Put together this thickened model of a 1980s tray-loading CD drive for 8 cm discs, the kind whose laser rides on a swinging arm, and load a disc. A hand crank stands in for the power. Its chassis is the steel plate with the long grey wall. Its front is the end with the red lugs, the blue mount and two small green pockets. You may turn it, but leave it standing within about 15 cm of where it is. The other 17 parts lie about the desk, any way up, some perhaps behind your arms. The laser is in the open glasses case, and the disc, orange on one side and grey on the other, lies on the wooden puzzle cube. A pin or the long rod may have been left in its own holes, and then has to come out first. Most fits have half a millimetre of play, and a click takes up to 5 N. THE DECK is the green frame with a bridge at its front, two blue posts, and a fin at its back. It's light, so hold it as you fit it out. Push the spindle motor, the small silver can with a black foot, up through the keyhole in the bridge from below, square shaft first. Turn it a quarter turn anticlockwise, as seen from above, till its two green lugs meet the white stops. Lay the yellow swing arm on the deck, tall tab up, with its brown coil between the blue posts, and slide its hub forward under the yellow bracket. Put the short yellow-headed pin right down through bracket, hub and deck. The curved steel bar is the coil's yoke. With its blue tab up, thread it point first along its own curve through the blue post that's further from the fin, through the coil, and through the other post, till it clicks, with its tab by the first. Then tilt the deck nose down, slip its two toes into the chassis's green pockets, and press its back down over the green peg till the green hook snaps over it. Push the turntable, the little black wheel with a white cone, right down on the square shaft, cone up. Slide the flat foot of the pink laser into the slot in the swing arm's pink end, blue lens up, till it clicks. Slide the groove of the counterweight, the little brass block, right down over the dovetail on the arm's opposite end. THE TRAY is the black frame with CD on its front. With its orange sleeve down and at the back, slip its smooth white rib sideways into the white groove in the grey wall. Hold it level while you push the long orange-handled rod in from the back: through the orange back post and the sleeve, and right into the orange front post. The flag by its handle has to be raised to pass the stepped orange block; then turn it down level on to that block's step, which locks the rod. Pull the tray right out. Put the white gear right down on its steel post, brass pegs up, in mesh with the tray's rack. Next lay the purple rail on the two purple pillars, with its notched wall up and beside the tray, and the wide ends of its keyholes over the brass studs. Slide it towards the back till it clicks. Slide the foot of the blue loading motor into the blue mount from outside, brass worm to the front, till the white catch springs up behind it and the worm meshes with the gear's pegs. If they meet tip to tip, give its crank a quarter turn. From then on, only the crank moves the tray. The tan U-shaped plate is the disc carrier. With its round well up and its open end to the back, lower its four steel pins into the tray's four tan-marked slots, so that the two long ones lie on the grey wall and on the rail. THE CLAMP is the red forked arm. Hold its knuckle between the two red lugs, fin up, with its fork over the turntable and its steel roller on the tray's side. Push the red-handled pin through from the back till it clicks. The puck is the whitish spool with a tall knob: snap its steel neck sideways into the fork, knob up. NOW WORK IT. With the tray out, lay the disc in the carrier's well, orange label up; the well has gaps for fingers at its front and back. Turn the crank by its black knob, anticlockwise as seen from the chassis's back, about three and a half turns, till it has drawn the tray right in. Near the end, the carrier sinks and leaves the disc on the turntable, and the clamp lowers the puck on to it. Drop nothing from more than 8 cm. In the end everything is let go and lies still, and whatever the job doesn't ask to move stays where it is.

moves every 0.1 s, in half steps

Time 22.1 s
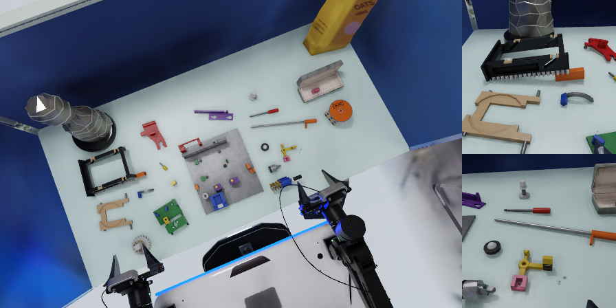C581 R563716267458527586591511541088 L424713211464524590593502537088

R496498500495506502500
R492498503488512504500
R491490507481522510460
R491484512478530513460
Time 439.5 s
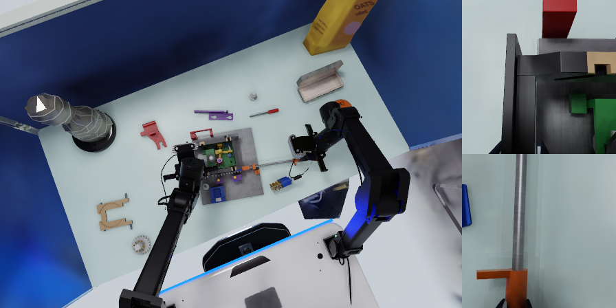C581 R561738283458584465484531594012 L468729281492583555599499517022

R470498499493502506490
R465498497489502506490
R461496496488502508490
R455496495487504510490
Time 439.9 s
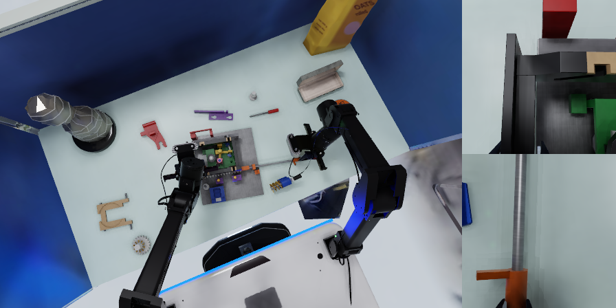C581 R560738283462584461484535592012 L468729281492583555599499517022

R453496494489506513490
R447494492489506513490
R443494493488508515490
R437494491485508516490
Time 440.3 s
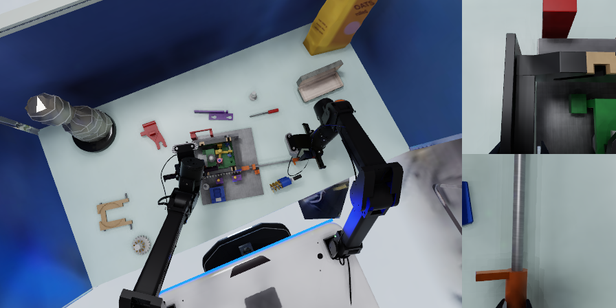C581 R560738283466584458484539591012 L468729281492583555599499517022

R431494490484508519490
R500500500500500500490
R500500500500500500490
R496502499
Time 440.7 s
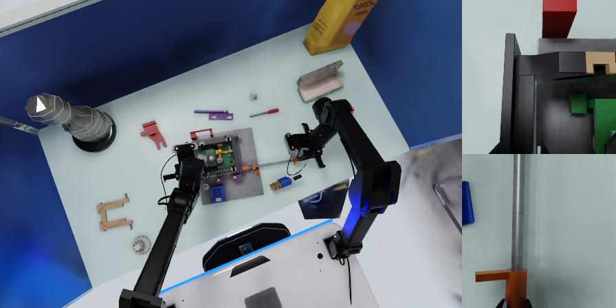C581 R560738283467584457484540590012 L468729281492583555599499517022

R496502499
R496502499
R492500499502502507490
R490500498506504511490
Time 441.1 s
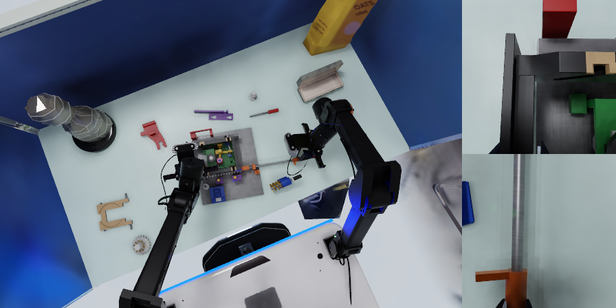C581 R560738283466584458484540591012 L468729281492583555599499517022

R492500499512504518490
R494498500516506519490
R491496501512504518490
R487496501506504513490
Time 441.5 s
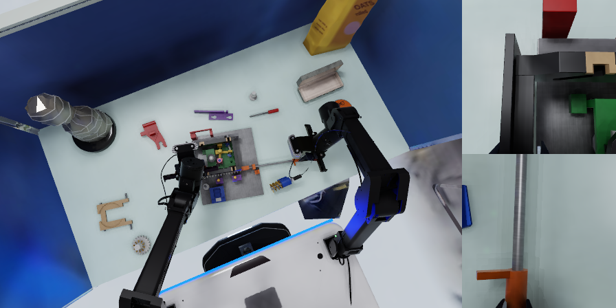C581 R560738283458584465484531594013 L468729281492583555599499517022

R480496501499502508490
R475494499495502507490
R470494499491502507490
R465494497489502506490
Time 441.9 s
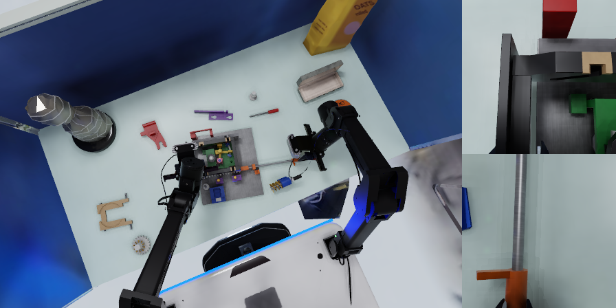C581 R560738283459583463484533593013 L468729281492583555599499517022

R463494496488504508490
R465494495490504509490
R459492495489506511490
R455492493487506510490
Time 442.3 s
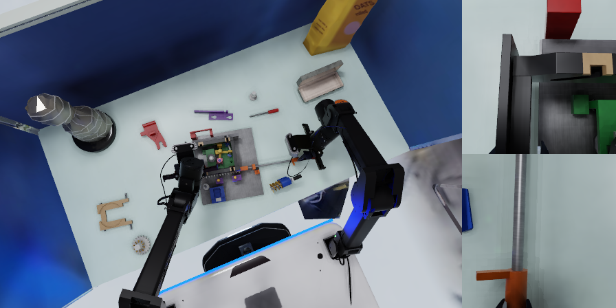C581 R559738283462583460484537591012 L467729281491583555599499517022

R449492493487506512490
R443492491486508514490
R439492491485508516490
R433492489485508518490
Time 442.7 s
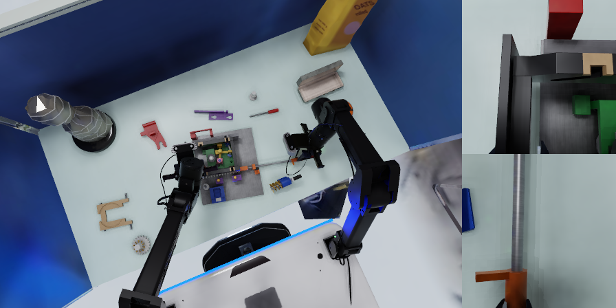C581 R559738283466583456485542590012 L467729281491583555599499517022

R431490490486510518490
R500500500500500500490
R500500500500500500490
hold
R496500499
R496500499
R492500499503502508490
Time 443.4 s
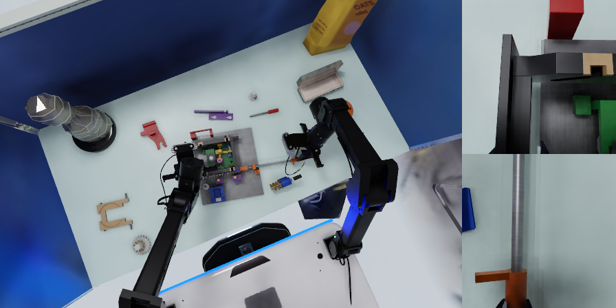C581 R559738283467583455485542589012 L467729281491583555598499517022

R490500498506504513490
R492498499512504518490
R494498500515506521490
R491496501511506517490
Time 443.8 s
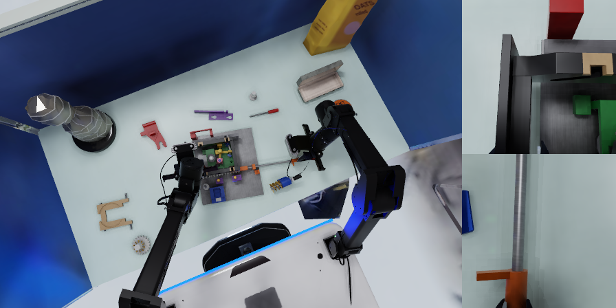C581 R559738282460583462484535592013 L467729281491583555598499517022

R487494501506504513490
R483494500499502508490
R477494499495502507490
R473492498491502507490
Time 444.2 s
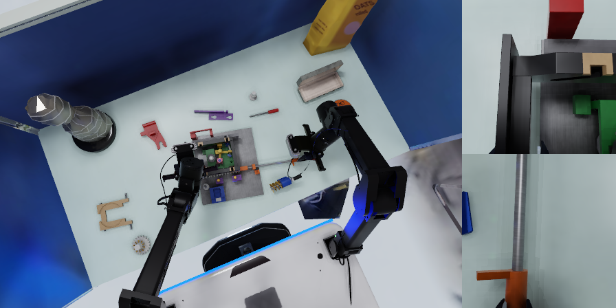C581 R559738283459583462484534593013 L467729281491583555599499517022

R467492496489502506490
R467492496491504507490
R462490494490504509490
R455490493489506511490
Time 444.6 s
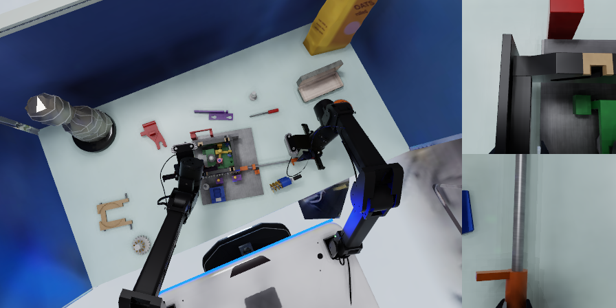C581 R559738283462583459484538591013 L467729281491583555598499517022

R450490491487506512490
R445490492486508514490
R440490489485508516490
R433488489485510518490
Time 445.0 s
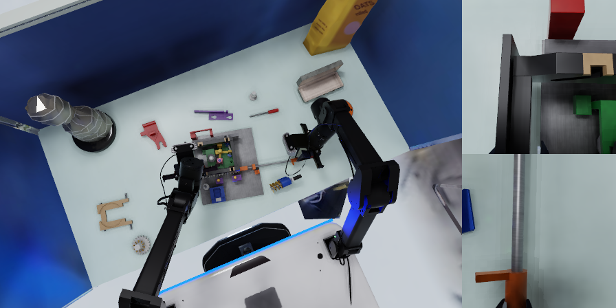C581 R559738283467583456485542590012 L467729281491583555598500517022

R432488488486510520490
R500500500500500500490
R500500500500500500490
hold
R496500499
R496500499
R493500497503502508490
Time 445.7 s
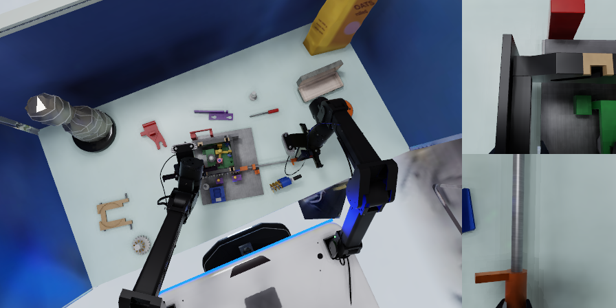C581 R559738283468583455485543589012 L467729281491583555598500517022

R490498498508504514490
R492498499512506518490
R493498502513506522490
R487498501506506517490
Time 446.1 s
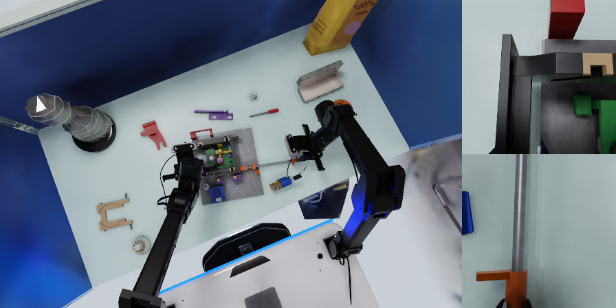C581 R559738282460583462484535592013 L467729281491583555598499517022

R480498501499504513490
R477496499497502507490
R470496499493502508490
R465496497491502507490
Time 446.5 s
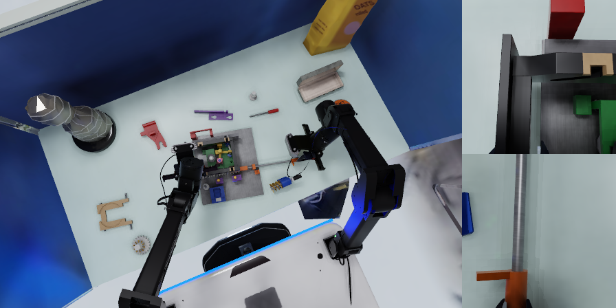C581 R559738283460583460484536592013 L467729281491583555598499517022

R459496495488504508490
R455494495488504508490
R449494493487506512490
R443492493486508514490
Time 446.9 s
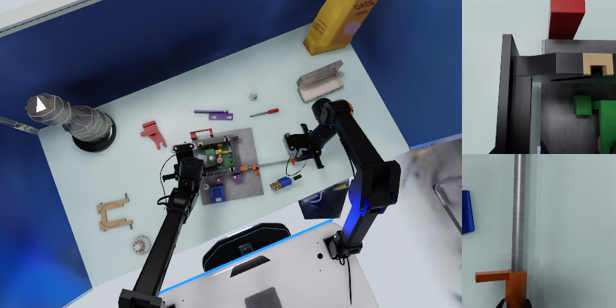C581 R559738283465583456484541590012 L467729281491583555598499517022

R441492492487508516490
R500500500500500500490
R500500500500500500490
hold
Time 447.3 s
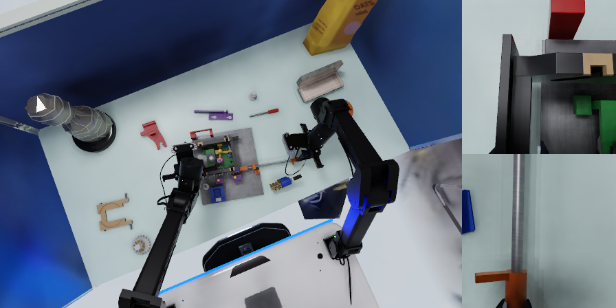C581 R559738283466583455485542589012 L467729281491583555598499517022

R496500499
R496500499
R494500500503502508490
R492498499508504514490
R494498500512504518490
R495496502514506518490
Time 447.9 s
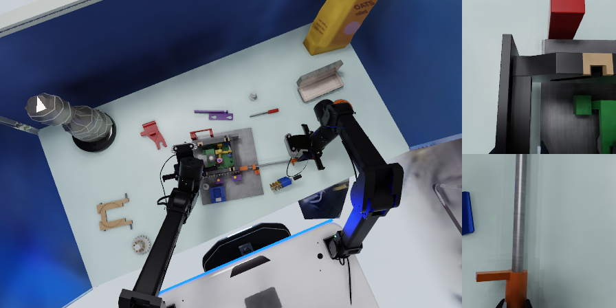C581 R559738282460583460484536592013 L467729281491583555598499517022

R489496502508504514490
R482494502501502509490
R478494502497502507490
R474494501493502506490
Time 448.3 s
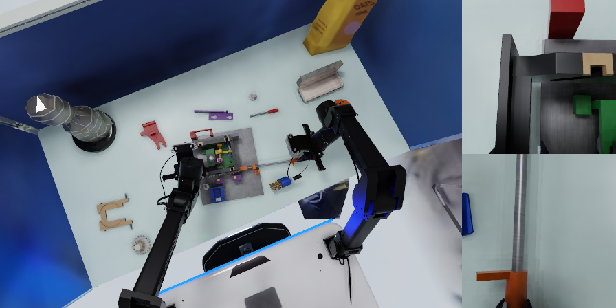C581 R559738283459583461484535592013 L467729281491583555598499517022

R468492498492502505490
R462492498491504507490
R457492496490504509490
R450492496487506512490
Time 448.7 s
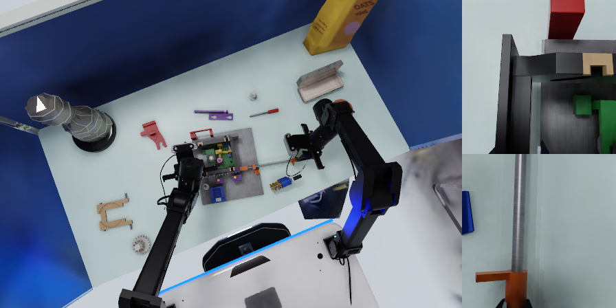C581 R559738283463583458484539591012 L467729281491583555598499517022

R446490494486506514490
R445490493489508517490
R438490493489510517490
R434490494488510519490
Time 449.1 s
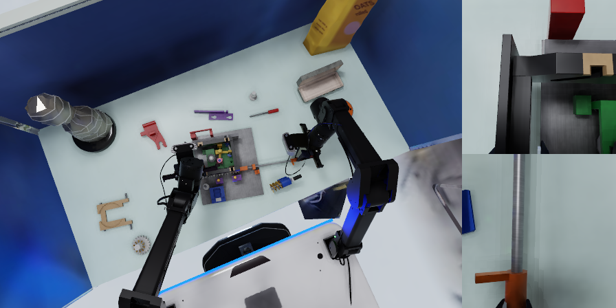C581 R559738283467583455485543589012 L467729281491583555598499517022

R428490491486510520490
R500500500500500500490
R500500500500500500490
hold
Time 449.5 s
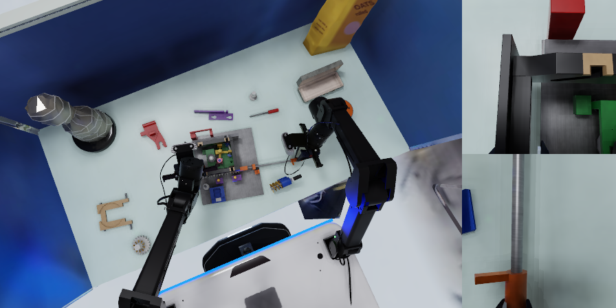C581 R559738283468583454485544589012 L467729281491583555598499517022

R496500499
R496500499
R492500499503502508490
R490498498508504514490
R494498500514506518490
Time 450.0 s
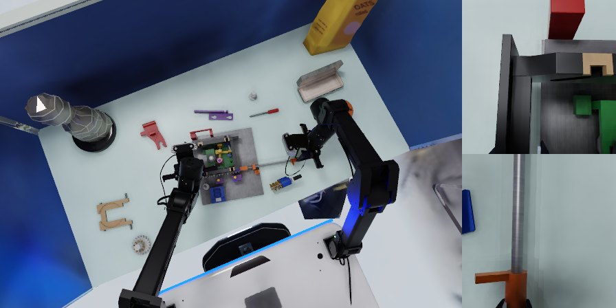C581 R559738283465583457484540590012 L467729281491583555598499517022

R495498502517506522490
R489496500510506519490
R481494499501504513490
R481494499499502508490
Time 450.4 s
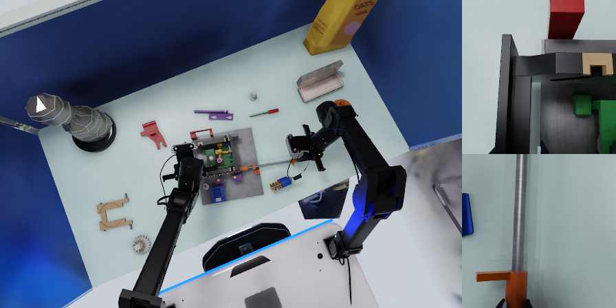C581 R559738282459583462484535593013 L467729281491583555598499517022

R475494499495502507490
R469494497493502508490
R465494495491502507490
R459492495488504508490
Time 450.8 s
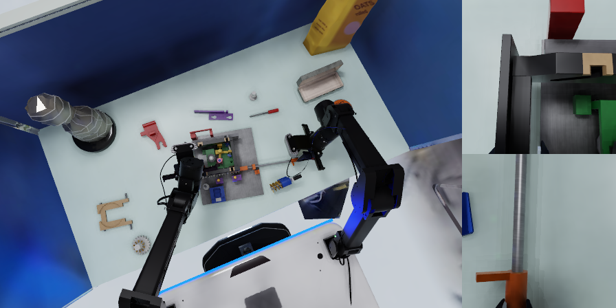C581 R559738283461583460484537592013 L467729281491583555598499517022

R454492493487504510490
R448492490487506512490
R448490490488508515490
R442490490487508516490
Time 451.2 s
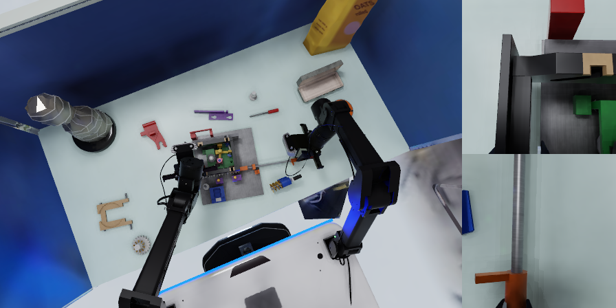C581 R559738283465583457484540590013 L467729281491583555598499517022

R435490490485508518490
R430490488484510519490
R500500500500500500490
R500500500500500500490
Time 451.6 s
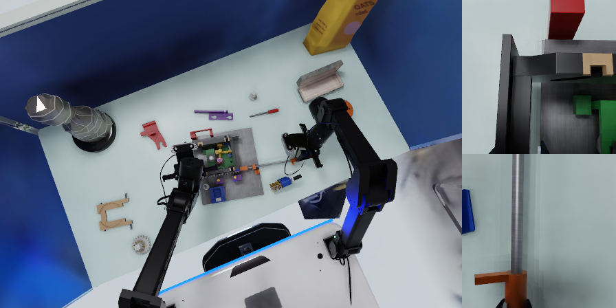C581 R559738283468583455485543589012 L467729281491583555598499517022

R496502499
R496500499
R496500499
R492500499502502507490
R490498498506504513490
R492498499512506518490
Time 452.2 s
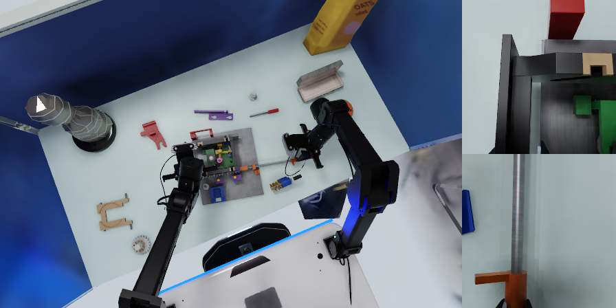C581 R559738283465583457485540590012 L467729281491583555598499517022

R493496502515506521490
R492494503510506519490
R490492505505504515490
R484492502501502509490
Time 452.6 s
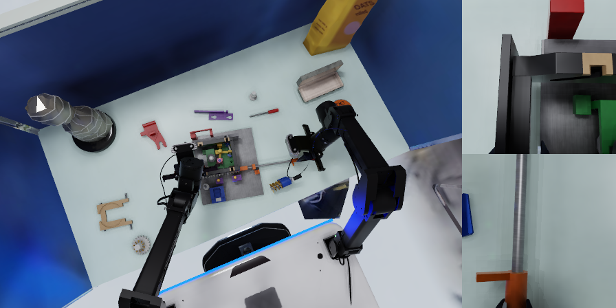C581 R559738282459583462484535592013 L467729281491583555598499517022

R478492502497502507490
R472490500493502506490
R467490498491504507490
R462490498488504508490
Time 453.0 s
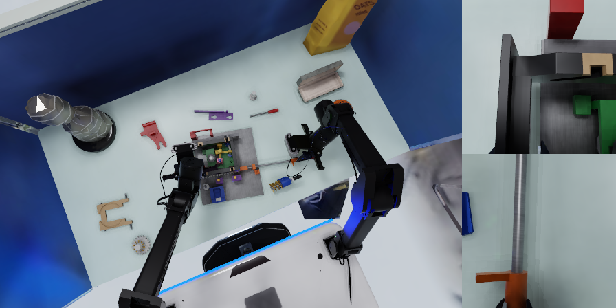C581 R559738283461583459484537591013 L467729281491583555599499517022

R457488496487504510490
R450488496489506513490
R446488494489508513490
R440488494487508516490
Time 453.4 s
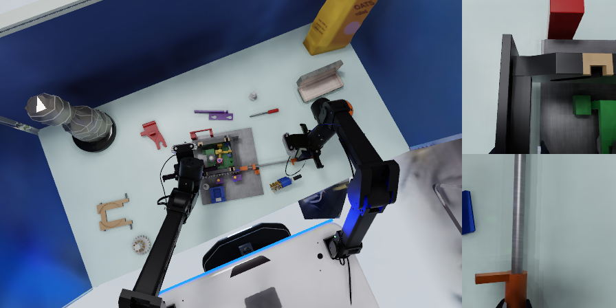C581 R559738283466583455484542590012 L467729281491583555598499517022

R434488494486510518490
R432486493488510521490
R428486491488512521490
R500500500500500500490
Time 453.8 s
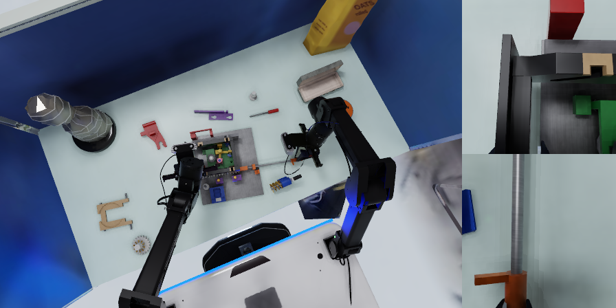C581 R559738283469583453485545588012 L467729281491583555598499517023

R500500500500500500490
hold
R496500499
R492500499503502508490
R490498498508504514490
R491498501512506520490
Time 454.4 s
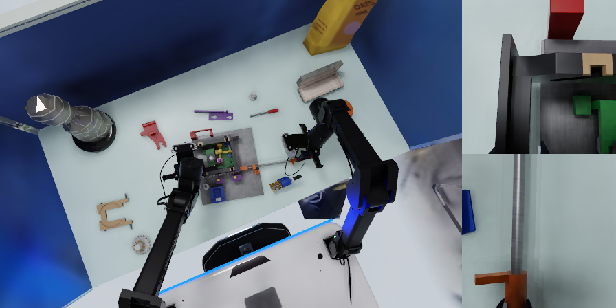C581 R559738283467583455485542589012 L467729281491583555598499517023

R493496502515508523490
R487496501510506519490
R480496501503504514490
R478496500498504510490
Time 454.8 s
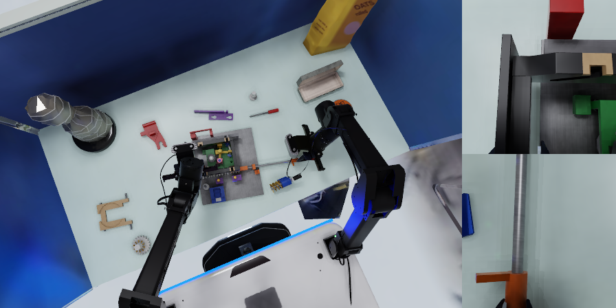C581 R559738282460583461484536592013 L467729281491583555599499517023

R473494498495504509490
R467494498492504510490
R461494496490504509490
R455494493488504508490
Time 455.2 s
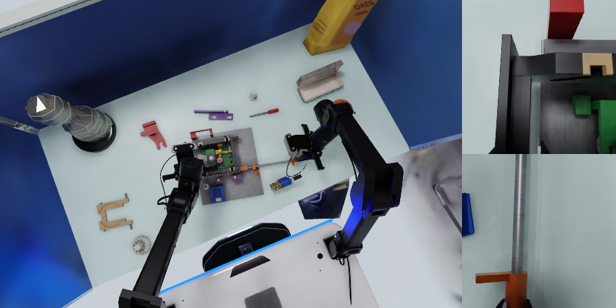C581 R559738282462583459484538591013 L467729281491583555599499517023

R449492493487506510490
R445492493486506514490
R443492491487508516490
R437492491488508519490
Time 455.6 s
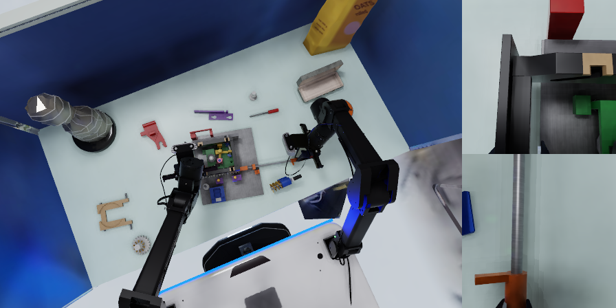C581 R559738283465583456485542590012 L467729281491583555598499517023

R500500500500500500490
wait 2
R496502499
R496500499
R494500500504502506490
R492498499508504512490
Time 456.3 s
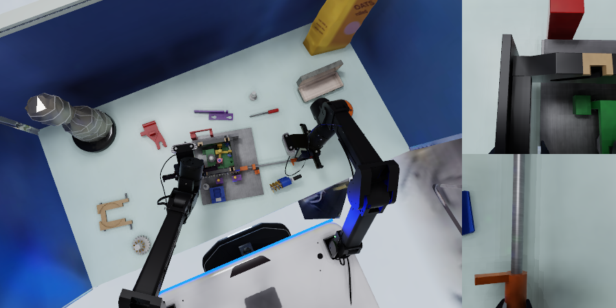C581 R559738283466583456485541590012 L467729281491583555598499517023

R492498499511504517490
R493496502512506520490
R487496501505504515490
R481494499499502508490
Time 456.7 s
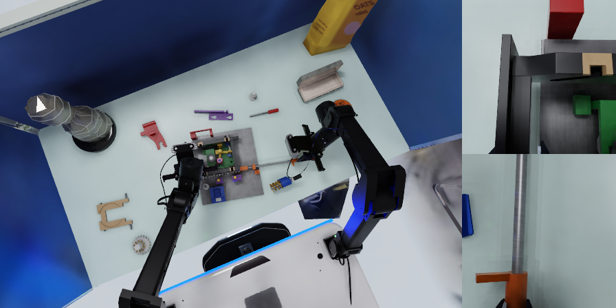C581 R559738282459583462484535592013 L467729281491583555599499517023

R475494497495502507490
R475494497495502507490
R470494495493504508490
R464492494489504506490
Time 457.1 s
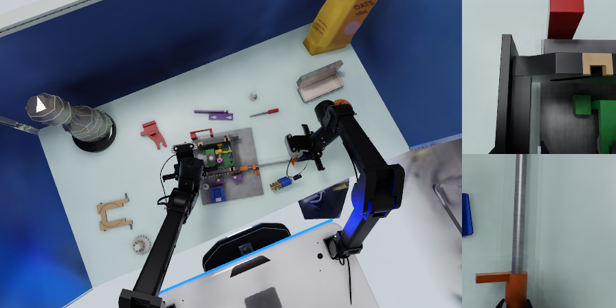C581 R559738282461583460484537592013 L467729281491583555599499517023

R458492492486504508490
R454492493487504510490
R448490490486506514490
R442490490485508516490
